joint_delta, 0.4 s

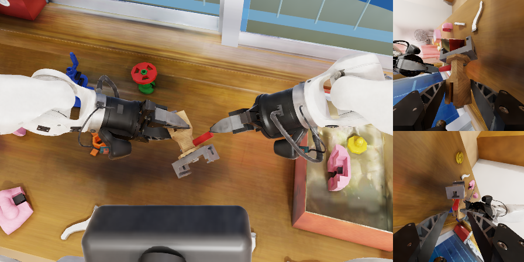R joints 47 -29 -62 -118 -48 -32 -19, 352 -66 248, 7 79 -60, -44 57 69, 45. L joints -31 -43 62 -109 26 -27 24, 369 24 204, 4 -88 -48, 7 48 -87, 46. Camera 0 -25 854, 49 2 -87, 2 -100 -1

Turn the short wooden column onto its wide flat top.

R492486514496464504470499 L503488482523539482537454
